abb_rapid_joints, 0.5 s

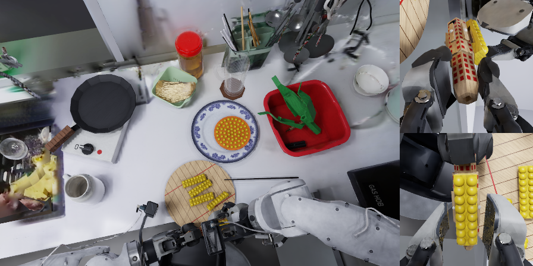R joints 13 -37 -31 -124 -31 -36 25, 221 -51 97, -25 57 -78, 91 41 1, 33. L joints 85 -35 -20 -120 -12 -18 12, 197 1 77, 49 -86 -13, 3 -14 99, 22. Camera 218 -6 841, 32 5 -95, 16 -99 0
T_ROB_R: MoveAbsJ [13.2,-37.1,-30.6,-124.5,-31.0,-36.2,25.3], vmax, fine, tool0;
T_ROB_R: g_MoveTo 32.6;
T_ROB_L: MoveAbsJ [85.3,-35.1,-19.9,-119.7,-12.0,-17.7,12.3], vmax, fine, tool0;
T_ROB_L: g_MoveTo 21.9;

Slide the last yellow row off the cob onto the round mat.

T_ROB_R: MoveAbsJ [13.0,-37.1,-30.7,-124.6,-31.9,-35.8,25.1], vmax, fine, tool0;
T_ROB_R: g_MoveTo 0.0;
T_ROB_L: MoveAbsJ [85.3,-35.1,-19.9,-119.7,-11.9,-17.7,12.3], vmax, fine, tool0;
T_ROB_L: g_MoveTo 0.0;
